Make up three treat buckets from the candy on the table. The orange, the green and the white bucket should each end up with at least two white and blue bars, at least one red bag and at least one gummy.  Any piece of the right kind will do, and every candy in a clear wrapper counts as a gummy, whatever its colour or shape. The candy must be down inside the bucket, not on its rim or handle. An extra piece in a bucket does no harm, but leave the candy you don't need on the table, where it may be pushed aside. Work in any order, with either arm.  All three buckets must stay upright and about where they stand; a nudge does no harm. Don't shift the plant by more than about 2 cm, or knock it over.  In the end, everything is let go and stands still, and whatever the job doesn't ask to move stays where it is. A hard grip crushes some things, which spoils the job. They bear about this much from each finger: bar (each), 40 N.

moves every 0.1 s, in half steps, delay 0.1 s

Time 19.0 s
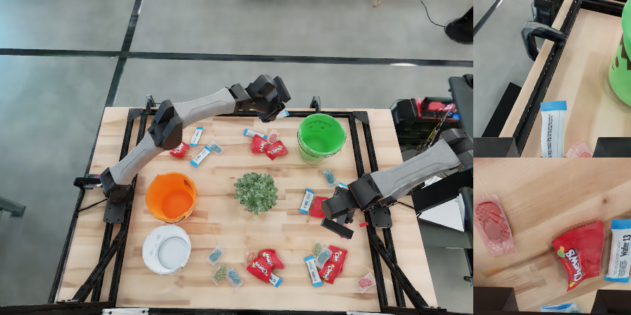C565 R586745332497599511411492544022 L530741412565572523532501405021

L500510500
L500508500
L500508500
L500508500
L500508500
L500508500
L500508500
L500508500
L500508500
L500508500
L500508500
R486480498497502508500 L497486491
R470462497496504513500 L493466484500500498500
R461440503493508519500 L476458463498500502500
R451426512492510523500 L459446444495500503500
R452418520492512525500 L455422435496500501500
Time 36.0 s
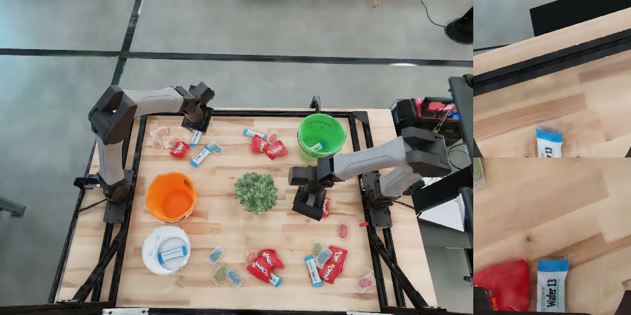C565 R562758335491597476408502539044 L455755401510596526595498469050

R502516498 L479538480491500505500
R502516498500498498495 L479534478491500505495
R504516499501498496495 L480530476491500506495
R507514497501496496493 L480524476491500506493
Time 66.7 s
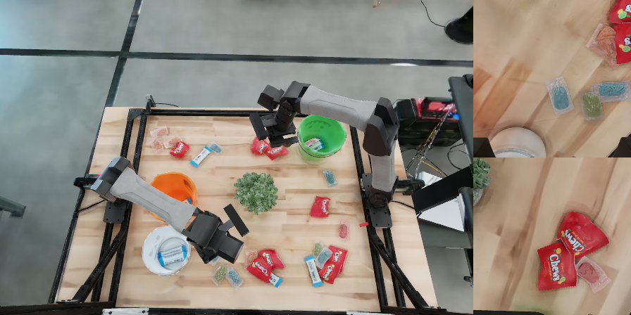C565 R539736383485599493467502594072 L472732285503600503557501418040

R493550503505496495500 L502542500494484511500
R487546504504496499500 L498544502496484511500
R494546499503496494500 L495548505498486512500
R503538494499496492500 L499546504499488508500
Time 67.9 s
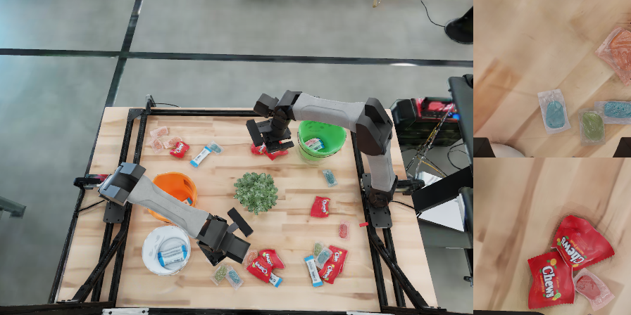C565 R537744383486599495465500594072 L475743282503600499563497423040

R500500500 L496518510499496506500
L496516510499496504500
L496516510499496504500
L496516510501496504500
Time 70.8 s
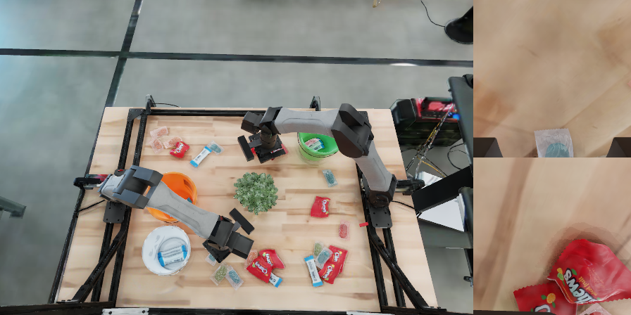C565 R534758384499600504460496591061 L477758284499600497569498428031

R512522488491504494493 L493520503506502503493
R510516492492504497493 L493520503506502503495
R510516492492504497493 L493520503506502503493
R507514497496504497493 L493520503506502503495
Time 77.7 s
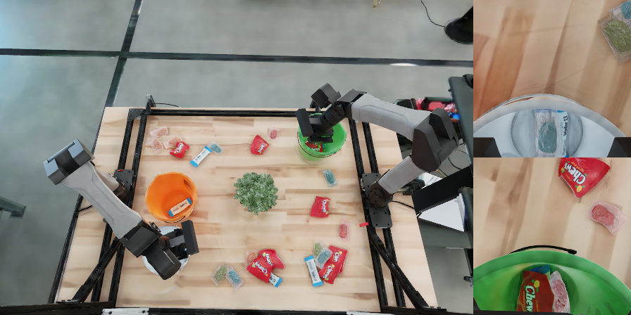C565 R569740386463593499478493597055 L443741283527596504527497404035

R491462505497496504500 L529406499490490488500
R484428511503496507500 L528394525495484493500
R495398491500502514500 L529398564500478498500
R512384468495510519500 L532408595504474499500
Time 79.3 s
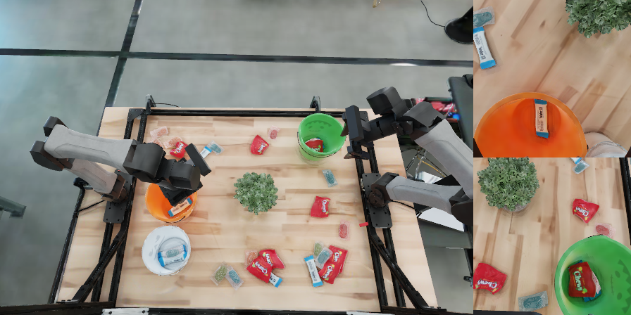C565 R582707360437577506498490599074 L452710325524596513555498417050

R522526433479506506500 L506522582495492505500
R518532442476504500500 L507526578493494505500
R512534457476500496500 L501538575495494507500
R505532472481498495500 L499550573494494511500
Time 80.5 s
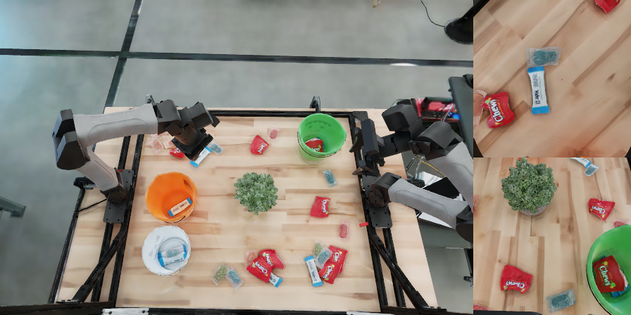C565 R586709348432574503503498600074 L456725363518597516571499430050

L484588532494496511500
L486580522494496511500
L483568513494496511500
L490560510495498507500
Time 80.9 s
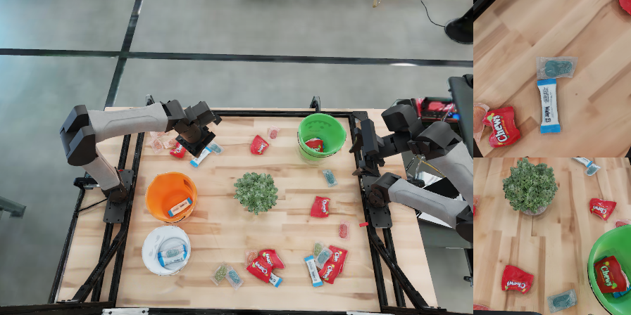C565 R586709348432574503503499600074 L456734370516597517573500432050

L492552509495498505500
L493550507495498505500
L491548503495498505500
L489548502495498505500
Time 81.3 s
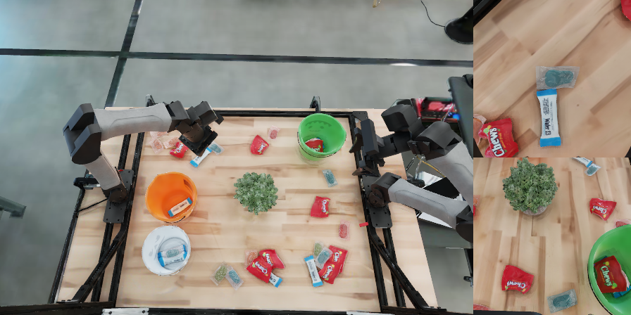C565 R586709348432574503503499600074 L459737372519596519573499432050

L489548502495498505500
L489548502495498505500
L488548500495498507500
L482544497494498509500
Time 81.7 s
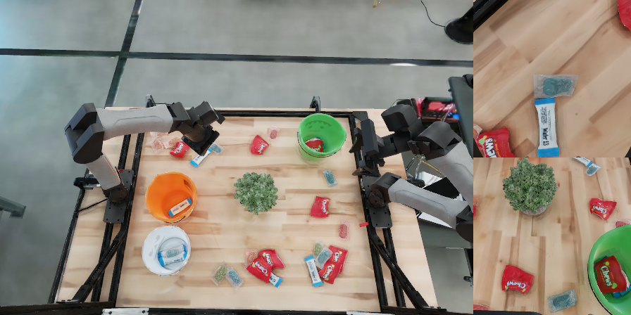C565 R586709348432574503503499600074 L461738374521596520573498432050

L478540496492498509500
L479538494492498509500
L479538494492498509500
L481538495492498509500
L481536495492498509500
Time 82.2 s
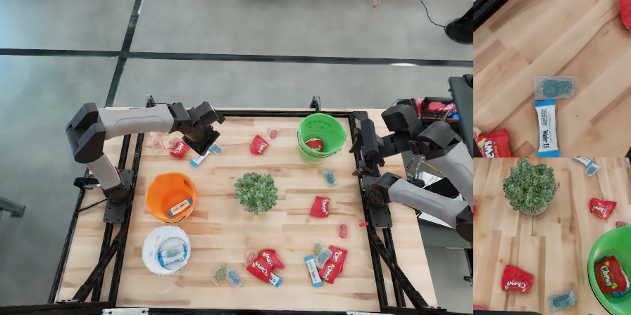C565 R586709348432574503503499600074 L461739374521596520574498432050

L483530493495498507500
L490516496
L498506498
hold
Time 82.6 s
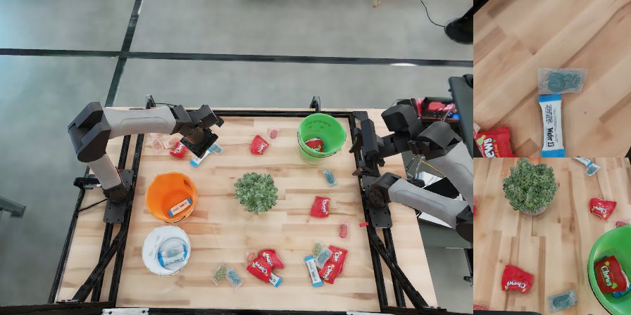C565 R586709348432574503503499600074 L458743374517597519574500433050

hold
hold
L503514509498496502500
L507526519495492503500
L509548520495492503500
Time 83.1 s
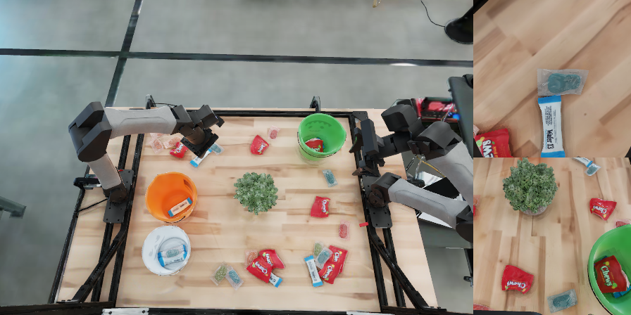C565 R586709348432574503503499600074 L458745374517597518575500434050

L513558519
L514550513
L500548502
L498536500
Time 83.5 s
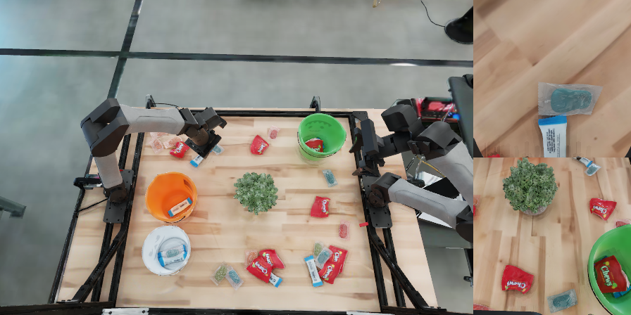C565 R586709348432574503503499600074 L460754377516597518576499435050

L500524500
L502516502
L502518502
L502518502500498502495
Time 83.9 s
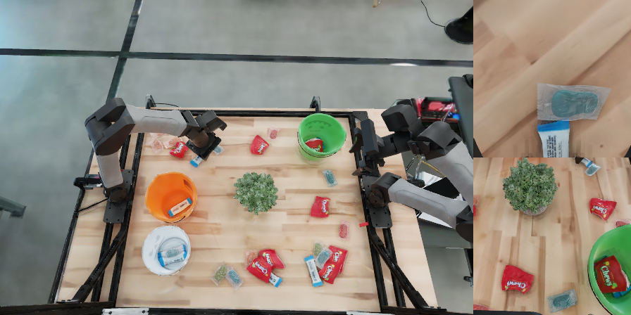C565 R586709348432574503503499600074 L460758377516597517576499435050

L502516500500498502495
L502516500500498502493
L498514500500498502493
L498514500500498502495
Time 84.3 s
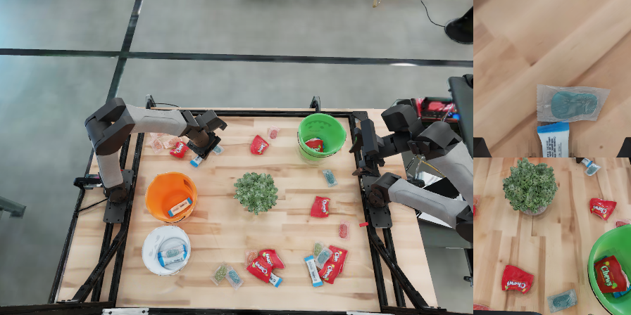C565 R586709348432574503503499600074 L460758377516597517576499435041

L498514500500498502493
L494514497499498504493
L492514499499498506493
L494512497497498504493
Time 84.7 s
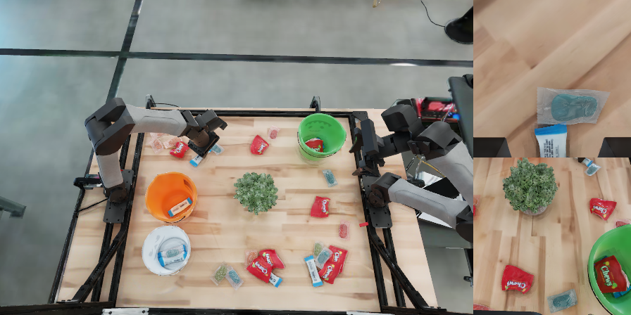C565 R586709348432574503503499600074 L460758378517597518576499435027

L495512495497498504495
L495512495497498504493
L495512495497498504493
L495512495497498504495
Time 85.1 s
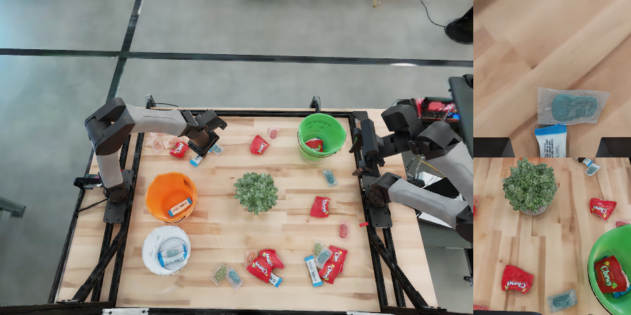C565 R586709348432574503503499600074 L460758378517597518576499435024

L497512495497498504495
L500496498500498500506
L508482501503498494500
L515456507508498487500
L522430512514498480500
L524404512517498474500
L525388510517500474500
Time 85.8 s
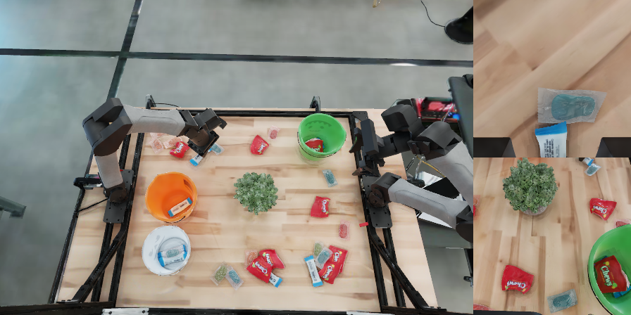C565 R586709348432574503503499600074 L461754378520596520576497435023

L517414507511500482500
L513444504506500489500
L517460507506500491500
L517462507506500491500
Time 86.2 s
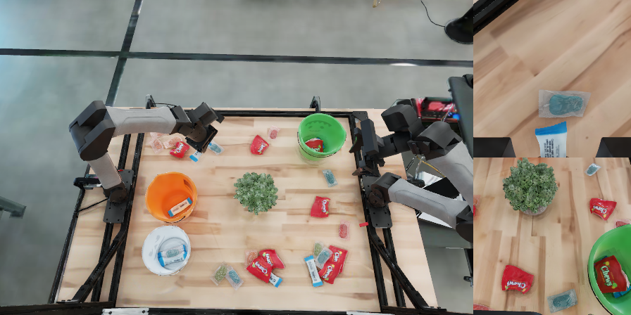C565 R586709348432574503503499600074 L462747379525594523576495435023

L519462507506500491500
L519462507506500491500
L519464507506500491500
L515470507506498491500
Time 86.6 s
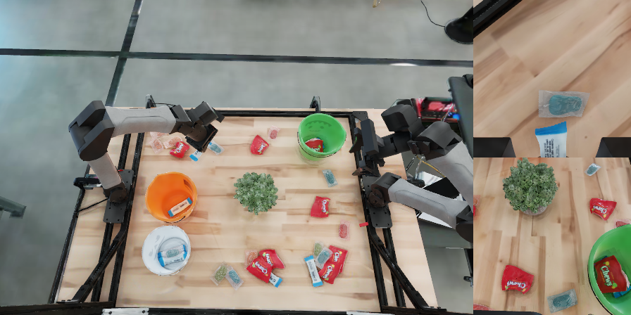C565 R586709348432574503503499600074 L463744379527593524576495435023

L508484503503498494500
hold
hold
hold
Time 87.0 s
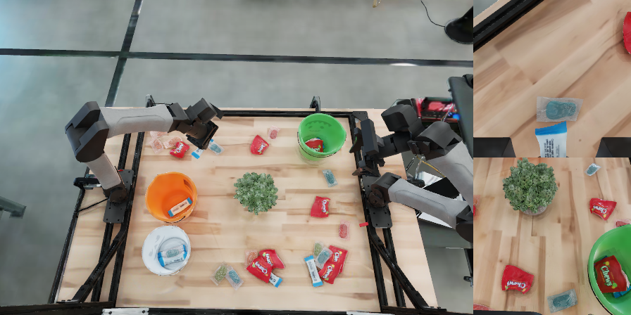C565 R586709348432574503503499600074 L464742380529592525576493436023

L510476504503502496500
L519450507506506491500
L521414496511518486500
L516386480513528484500
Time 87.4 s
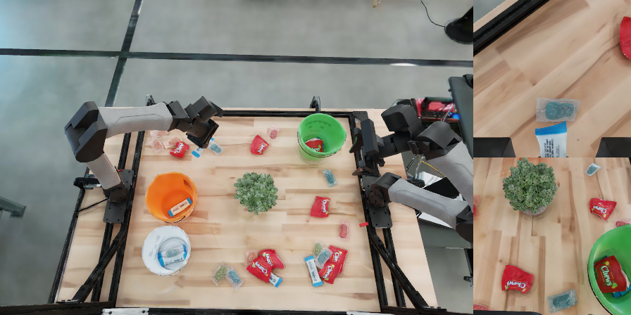C565 R586709348432574503503499600074 L465738380531592526576493435023

L496382444510540488500
L484390420508548491500
L475426412505546497500
L474452418504542499500
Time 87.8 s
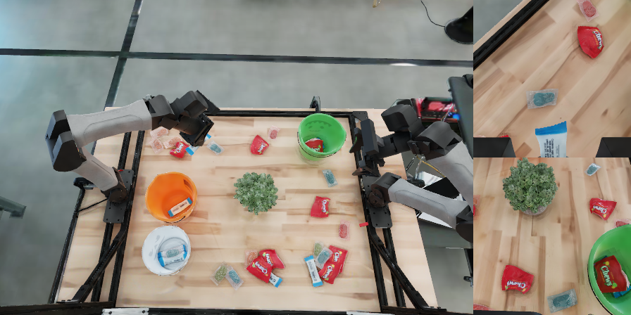C565 R586709348432574503503499600074 L462717370542588523561492421023

L473470424504536503500
L476486441501528504500
L472498440501526504500
L463508435501526506500
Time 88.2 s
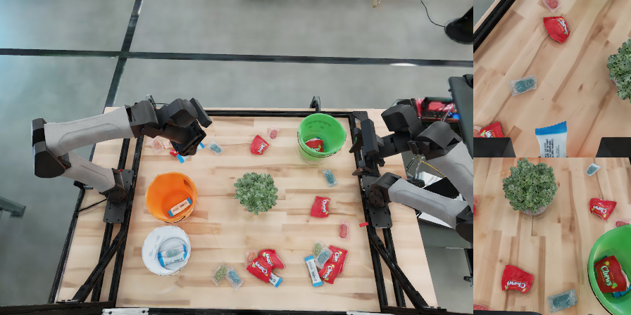C565 R586709348432574503503499600074 L459711359546587518549492413023

L453514421503528509500
L456520437503524509500
L457532442502522511500
L452544441504520513500
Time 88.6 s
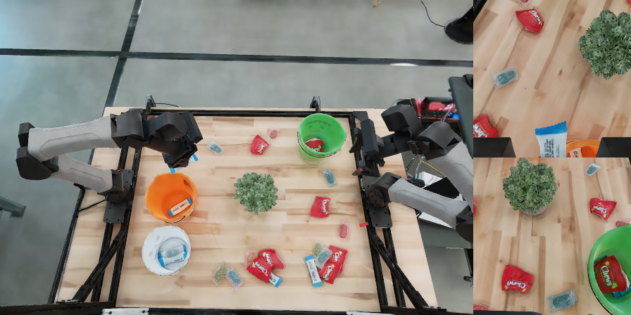C565 R586709348432574503503499600074 L454709347550586512536492407023

L443552431503524515500
L452544449504516513500
L455556458506516513500
L454570459508518514500
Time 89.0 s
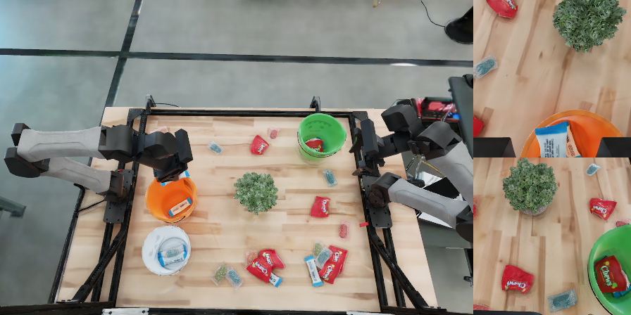C565 R586709348432574503503499600074 L448712337549587506524494403023

L449584456509522516500
L461568469508516514500
L469574480508514512500
L476586488508514512500
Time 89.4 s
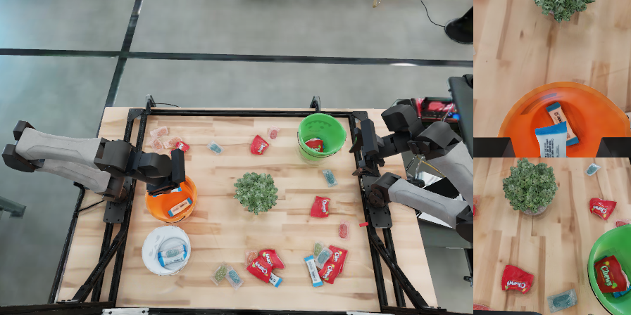C565 R586709348432574503503499600074 L442722329546589502512497401023

L470602489509518516500
L468586494509516516500
L482586499508512510500
L498592502506510503500
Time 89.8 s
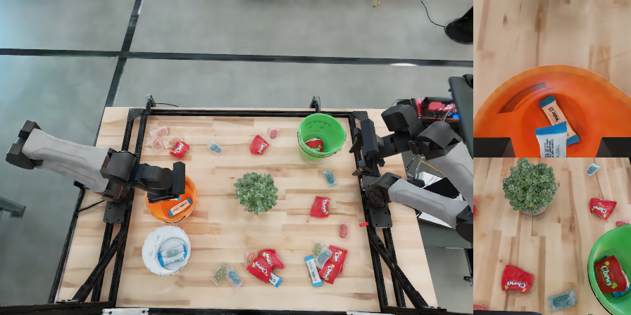C565 R586709348432574503503499600074 L440733327544590501505498400023

L498592502506508503500
L491588505507506507500
L502566502506506501500
L510548500505506497500
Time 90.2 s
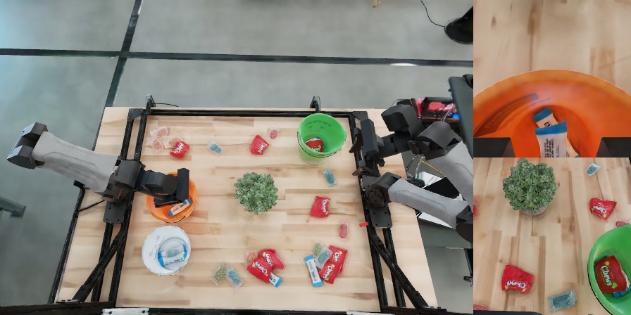C565 R586709348432574503503499600074 L444742326548588500504497400023

L500536502504504501514
L487532506505504507514
L481532507506504509509
L481530507506504509500
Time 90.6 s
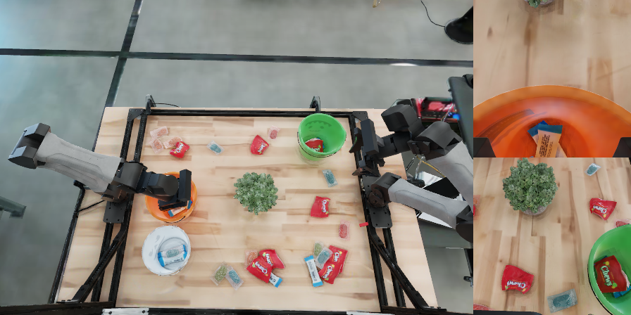C565 R586709348432574503503499600074 L447743325553585499503497400036

L493508505506504503500
L504486503505504497500
L516446501503504492500
L529406499502504486500
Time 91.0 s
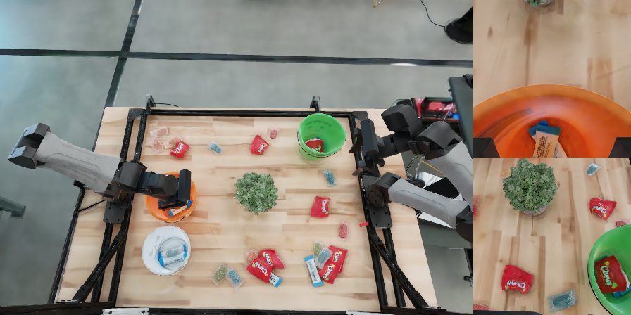C565 R586709348432574503503499600074 L446742326552585499503497400036

L541378511508512487500
L538374527513518494500
L528400558521526508500
L522426581525532521500
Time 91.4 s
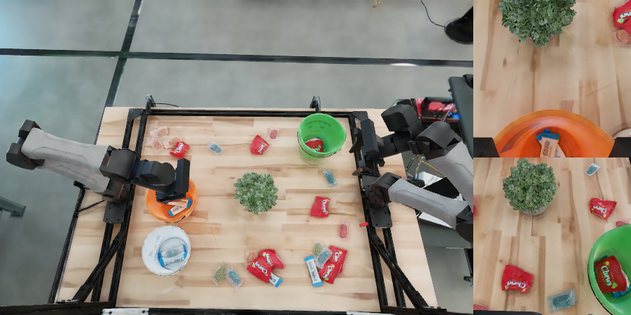C565 R586709348432574503503499600074 L451721328557582499500499400036

L517466588522536526517
L519488587518538525517
L519502578514538523506
L521514577510538522500
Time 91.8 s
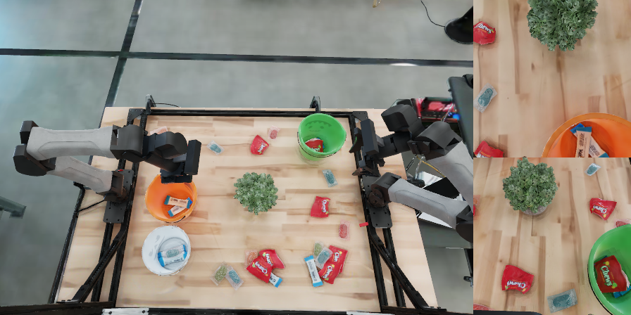C565 R586709348432574503503499600074 L454713342546589503490508401054

L525520577509538520500
L527526576507536519500
L528534574505536519500
L532538575503534519500
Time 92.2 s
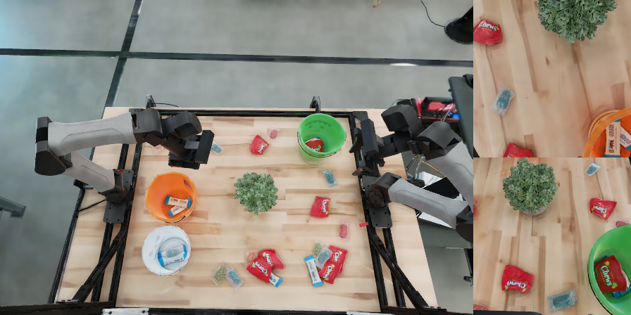C565 R586709348432574503503499600074 L459715357536593500475510404053

L530542574503532519500
L530546574503532517500
L530550572501532516500
L530554574501530516500
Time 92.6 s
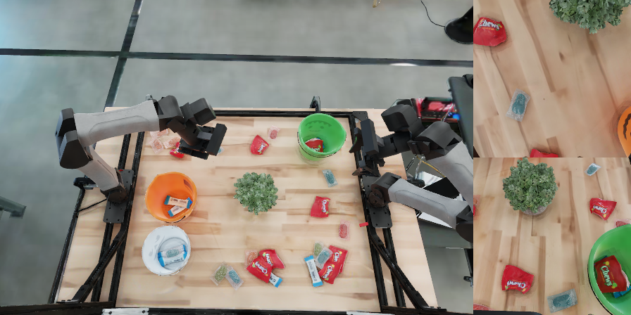C565 R586709348432574503503499600074 L463720367529596498465509407053

L520542550500524512500
L518548546500524512500
L522552550500524514500
L526564561499524516500
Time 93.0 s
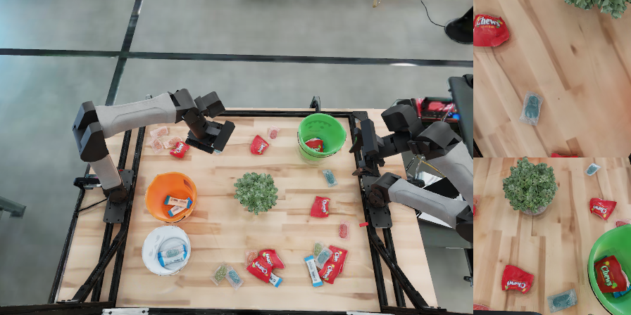C565 R586709348432574503503499600074 L467725376523597496455507411053

L514558545498518514500
L506556534498518514500
L505550529498516514500
L505552529498514514500
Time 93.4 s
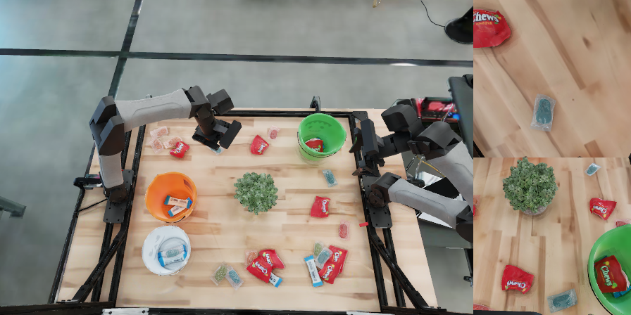C565 R586709348432574503503499600074 L471732383517598494447504415053

L497554526496512513500
L495546519498510512500
L497540516498508510500
L500536514499506508500
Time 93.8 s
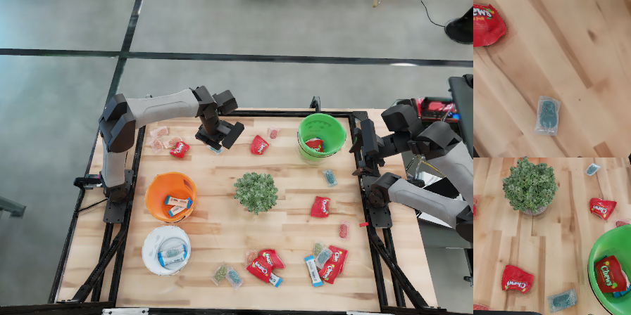C565 R586709348432574503503499600074 L471737385513599492444500417053

L500538514499506506500
L500540514501506506500
L500542514501504506500
L496544511499504506500
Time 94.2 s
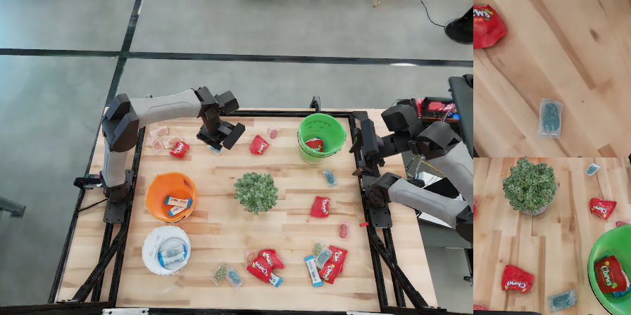C565 R586709348432574503503499600074 L472739386513599492443501418053

L494540509499504508500
L491536506499504508500
L489534506499502508500
L489534506499502508500
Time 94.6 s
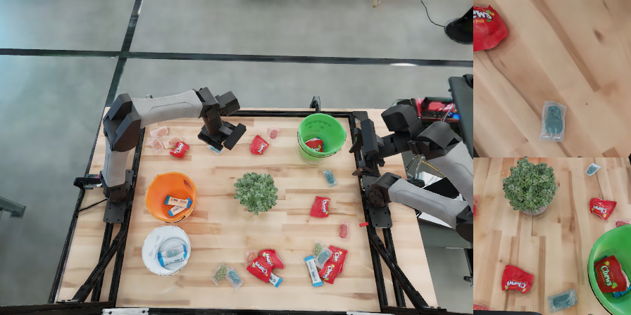C565 R586709348432574503503499600074 L473740386513599492442501418053

L489534506499502508500
L489532506499502508500
L487530504499502508500
L487520502499502506500
L490512498
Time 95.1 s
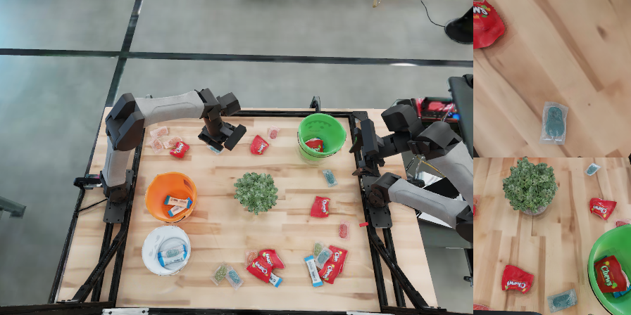C565 R586709348432574503503499600074 L473743387512599491442500419053

L494506499
L498504500
hold
hold
hold
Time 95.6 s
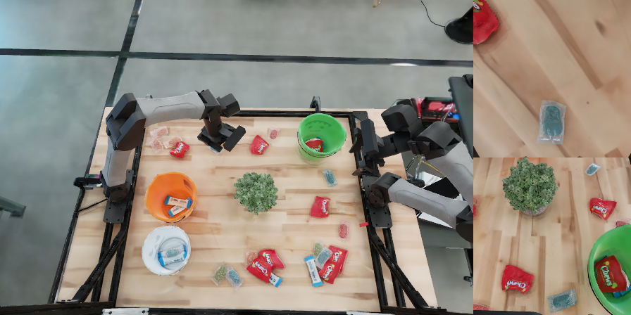C565 R586709348432574503503499600074 L472744387510599491441499419053

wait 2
L508510491498496502500
L513522482495494503500
L516544480495494505500
L517558483497492504500
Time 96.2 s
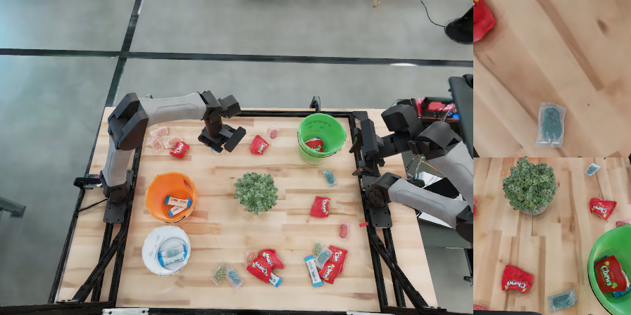C565 R586709348432574503503499600074 L472748387508599490443497418053

L515556482
L505552481
L505536485
L504526487
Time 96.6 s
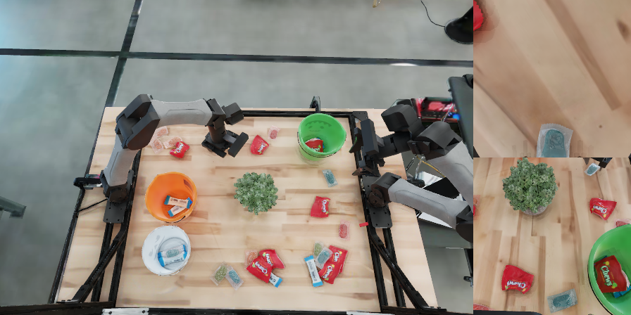C565 R586709348432574503503499600074 L473757386508599490444496417053

L506518487
L506522487
L506520487498502500495
L504520487498502500495
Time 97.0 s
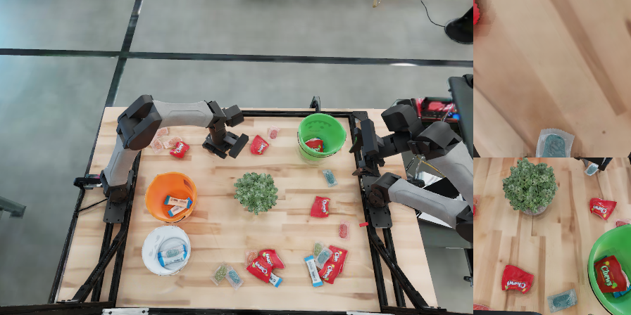C565 R586709348432574503503499600074 L474758386508599492446497416050

L503520484496502499493
L501520482494502501493
L501520482494504501493
L503520484494504501493
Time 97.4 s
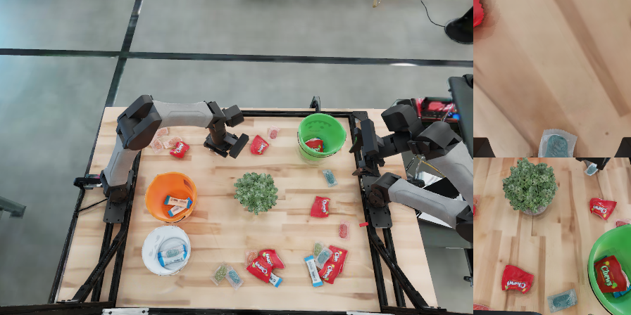C565 R586709348432574503503499600074 L474758387508599493446498416040

L503520484494504501495
L501520484494504501493
L501520484494504501493
L501520482494504501493
